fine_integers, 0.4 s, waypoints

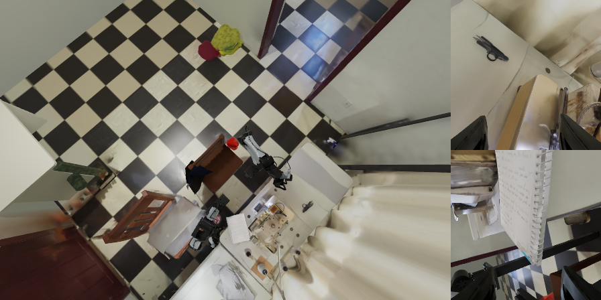R 129 -332 69, 43 76 -48, -22 -43 -88, 51. L 242 216 256, 89 3 -46, 30 -78 54, 53. Camera 7 -146 1779, -16 16 -97, 71 70 0
12913,-33156,6877,-20276,5140,-3235,5105,24183,21647,25633,22996,8187,14112,5286

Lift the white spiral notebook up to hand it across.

12360,-32085,7195,-20068,5128,-3165,5206,24224,21990,26254,22667,8574,14436,5360
